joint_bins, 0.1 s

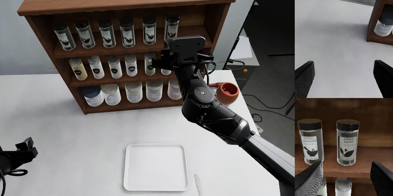R joints 48 87 -83 -81 39 82, 430 -111 446, 100 3 -9, 3 -100 0, 59. L joints 23 41 -54 0 57 0, 207 362 313, 78 18 -60, 23 -97 1, 74. Camera 9 -3 778, 58 -2 -81, -6 -100 -2

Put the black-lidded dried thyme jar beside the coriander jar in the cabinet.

129 126 130 128 129 128 154 128 128 128 128 128 128 189
